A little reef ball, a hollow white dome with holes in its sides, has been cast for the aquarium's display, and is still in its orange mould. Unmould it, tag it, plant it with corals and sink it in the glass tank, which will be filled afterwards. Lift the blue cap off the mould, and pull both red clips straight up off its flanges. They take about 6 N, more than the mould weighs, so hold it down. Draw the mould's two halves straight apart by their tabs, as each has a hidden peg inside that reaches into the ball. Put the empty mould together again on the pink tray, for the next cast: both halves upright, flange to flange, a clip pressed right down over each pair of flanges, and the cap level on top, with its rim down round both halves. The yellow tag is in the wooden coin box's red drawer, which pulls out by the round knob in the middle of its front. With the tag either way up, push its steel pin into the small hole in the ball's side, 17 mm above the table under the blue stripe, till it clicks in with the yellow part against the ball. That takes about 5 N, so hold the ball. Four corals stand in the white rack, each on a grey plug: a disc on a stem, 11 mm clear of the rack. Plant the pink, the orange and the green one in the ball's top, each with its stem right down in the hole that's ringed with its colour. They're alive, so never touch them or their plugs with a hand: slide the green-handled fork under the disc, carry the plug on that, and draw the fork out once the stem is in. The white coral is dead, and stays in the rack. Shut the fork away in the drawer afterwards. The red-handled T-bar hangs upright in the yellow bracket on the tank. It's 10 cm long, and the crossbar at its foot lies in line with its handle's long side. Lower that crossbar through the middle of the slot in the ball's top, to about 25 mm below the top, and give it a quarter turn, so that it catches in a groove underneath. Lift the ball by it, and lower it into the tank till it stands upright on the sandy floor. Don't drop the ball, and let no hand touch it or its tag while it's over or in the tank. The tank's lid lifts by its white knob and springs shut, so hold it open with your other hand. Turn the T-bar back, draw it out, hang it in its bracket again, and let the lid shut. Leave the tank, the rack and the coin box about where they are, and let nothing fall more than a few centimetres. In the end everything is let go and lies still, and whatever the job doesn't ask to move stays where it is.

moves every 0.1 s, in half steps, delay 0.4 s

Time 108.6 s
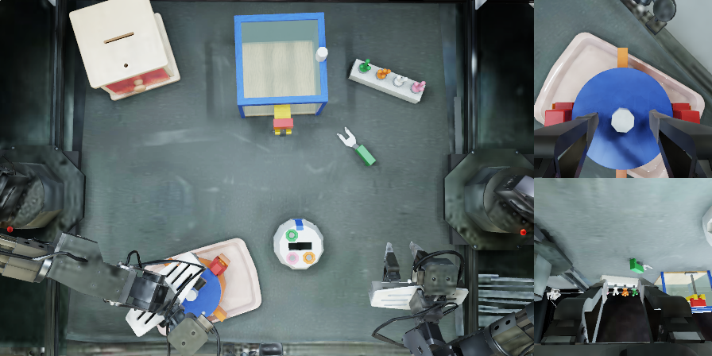C587 R559691227497568573400497498034 L462699203531590469569501572047

L451506580510442486500
L452508582513442485500
L452510590515436485500
L451512599515432485500
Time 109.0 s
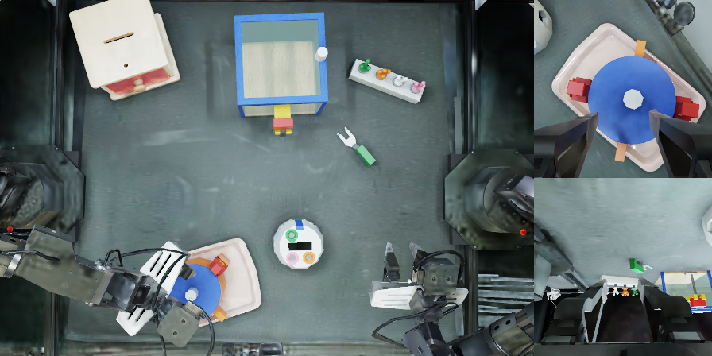C587 R559691227497568573400497498034 L459693209540589478551499586047

L450514611516424486500
L451514621518418486500
L452512628520414487500
L455510629520412487500
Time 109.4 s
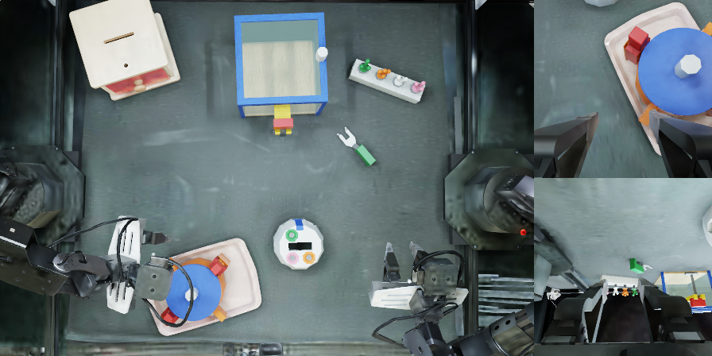C587 R559691227497568573400497498034 L452695222551586499514493599047

L461512630518410486500
L463514633518410488500
L468514634518410488500
L469514633517410490500
